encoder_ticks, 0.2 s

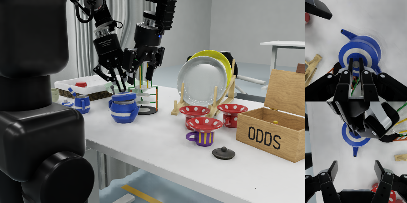R joints 95 -13 -35 89 78 -24 -15, 305 -59 139, 0 26 -97, 100 0 0, 75. L joints -86 10 23 -92 -25 24 20, 303 17 109, 13 -29 -95, -68 66 -30, 13. Camera -315 -654 304, 73 64 -26, 66 -75 0
3132,1902,1646,3055,2934,1774,1878,75,1072,2160,2312,998,1762,2319,2274,13

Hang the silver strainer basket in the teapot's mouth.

3133,1902,1645,3055,2937,1776,1878,76,1046,2064,2316,1051,1744,2385,2332,7
